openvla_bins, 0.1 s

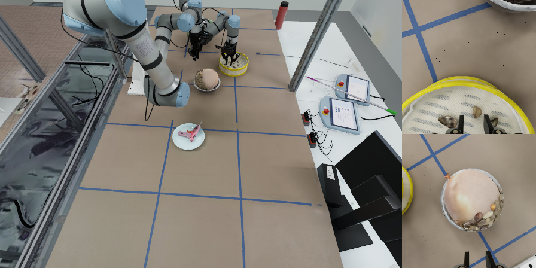R -31 -484 1306, 0 58 81, -56 67 -48, 27. L 205 -521 1510, 0 58 82, -91 -34 24, 31. Camera 995, 0 -58 -82

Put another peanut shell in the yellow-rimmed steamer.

128 128 128 128 128 128 80 131 128 128 128 117 112 92
